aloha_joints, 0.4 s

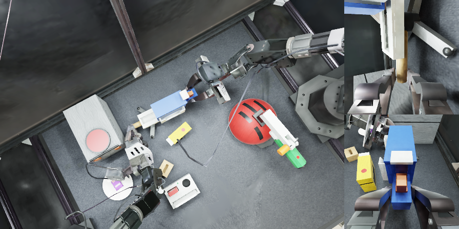R joints -49 12 36 -79 -37 48, 255 -76 84, 7 85 -52, 100 -6 3, 26. L joints 11 25 37 92 57 120, 262 128 40, 89 -11 -44, -43 4 -90, 16. Camera 131 52 753, 15 -8 -99, -51 -86 0
[0.191, 0.439, 0.639, 1.605, 0.993, 2.095, 0.30, -0.847, 0.216, 0.636, -1.375, -0.652, 0.845, 0.48]

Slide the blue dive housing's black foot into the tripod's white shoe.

[0.191, 0.439, 0.639, 1.605, 0.993, 2.095, 0.00, -0.817, 0.243, 0.591, -1.365, -0.625, 0.872, 0.00]
